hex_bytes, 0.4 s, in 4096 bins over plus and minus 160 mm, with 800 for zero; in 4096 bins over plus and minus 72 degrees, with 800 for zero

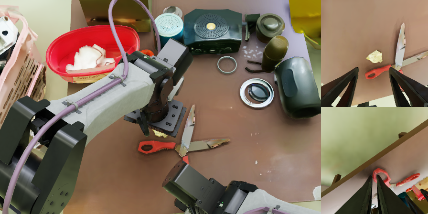R 43 816 167, -18 93 31, -86 -30 41, 9. L -35 778 322, 3 100 7, 93 0 -36, 62. Camera 833, -3 91 42, 100 4 0

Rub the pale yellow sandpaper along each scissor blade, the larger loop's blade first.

8017DF825818806805FFF8098007FE7F980A7FA4CB
